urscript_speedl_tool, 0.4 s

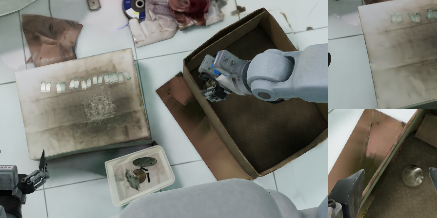R 110 1267 292, -36 92 16, 42 0 91, 56. L -331 1179 110, 0 56 83, 100 0 0, 101. Camera 1440, 0 98 17, 100 0 0

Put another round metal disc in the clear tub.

speedl(in_tool([-0.085, 0.054, 0.187, 0.01, 0.07, -0.01]), a=5) # right
rq_move(114) # right
speedl(in_tool([0.000, 0.000, 0.000, 0.00, 0.00, 0.00]), a=5) # left
rq_move(0) # left
